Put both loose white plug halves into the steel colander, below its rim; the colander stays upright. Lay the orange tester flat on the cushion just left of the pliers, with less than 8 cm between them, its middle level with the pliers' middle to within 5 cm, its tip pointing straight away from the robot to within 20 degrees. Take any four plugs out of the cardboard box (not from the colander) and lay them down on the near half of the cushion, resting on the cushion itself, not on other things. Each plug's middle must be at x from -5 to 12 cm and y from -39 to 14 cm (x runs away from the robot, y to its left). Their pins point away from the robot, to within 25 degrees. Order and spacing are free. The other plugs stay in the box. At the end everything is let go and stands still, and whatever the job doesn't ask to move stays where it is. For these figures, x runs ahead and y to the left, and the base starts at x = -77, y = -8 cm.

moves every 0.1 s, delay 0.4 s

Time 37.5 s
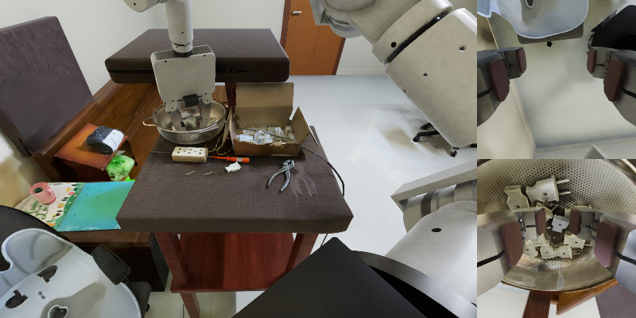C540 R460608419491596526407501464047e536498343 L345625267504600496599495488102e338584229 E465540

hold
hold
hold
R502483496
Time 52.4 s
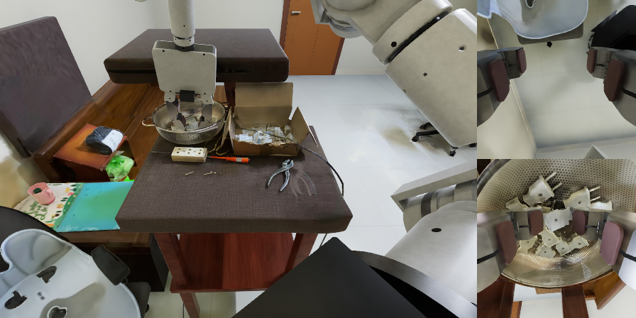C540 R461605421490596526401490500059e536498343 L345625267504600496599495488102e338584229 E465540

R500499500500500500505
hold
hold
hold
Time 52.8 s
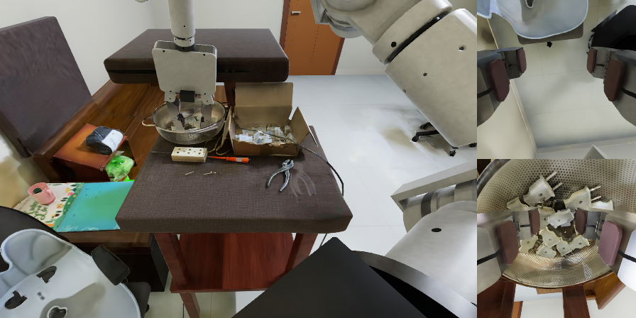C540 R461605421490596526401490501068e536498343 L345625267504600496599495488102e338584229 E465540

hold
hold
hold
hold
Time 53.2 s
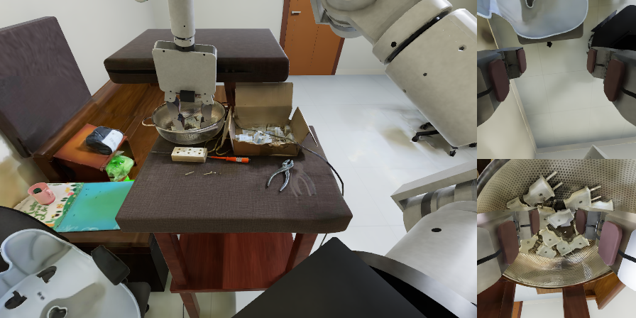C540 R461605421490596526401490501067e536498343 L345625267504600496599495488102e338584229 E465540

hold
hold
hold
hold
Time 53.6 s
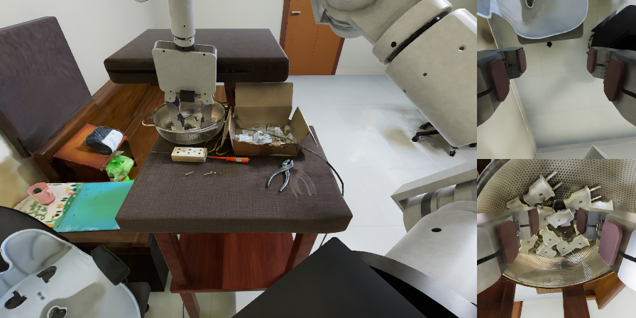C540 R461605421490596526401490501067e536498343 L345625267504600496599495488102e338584229 E465540

hold
hold
hold
hold
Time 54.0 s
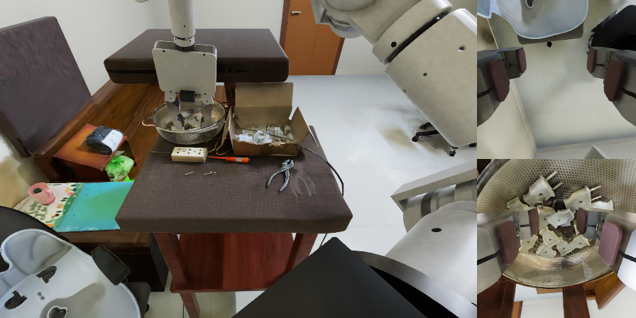C540 R461605421490596526401490501067e536498343 L345625267504600496599495488102e338584229 E465540

hold
hold
hold
hold
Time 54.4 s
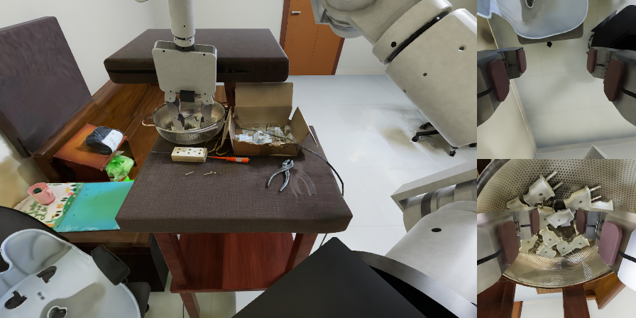C540 R461605421490596526401490501065e536498343 L345625267504600496599495488102e338584229 E465540

hold
hold
hold
hold
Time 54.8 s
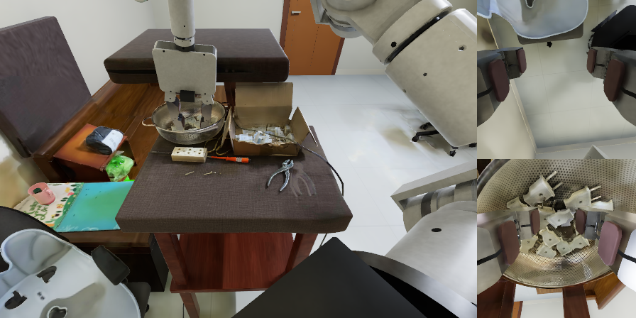C540 R461605421490596526401490501064e536498343 L345625267504600496599495488102e338584229 E465540

hold
hold
hold
hold
